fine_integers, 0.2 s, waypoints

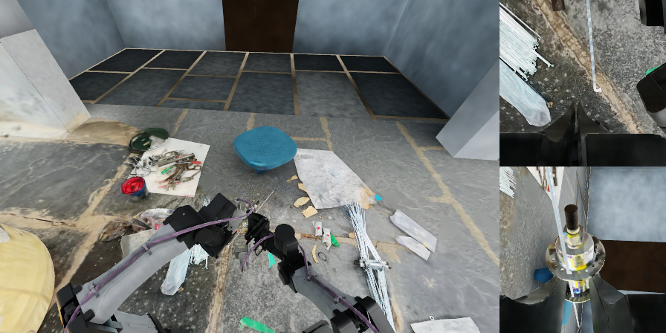R 348 -34 221, 60 79 -11, 10 6 99, 22. L 222 58 217, 27 -22 -94, -65 -76 -1, 2. Camera -44 -53 876, 70 2 -71, 3 -100 0
34781,-3365,22084,7036,19593,17826,2206,22162,5845,21714,27996,-10404,5017,165

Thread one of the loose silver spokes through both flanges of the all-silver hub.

35480,-4409,21952,7360,19185,17340,0,21926,5271,21391,27866,-10233,4515,200
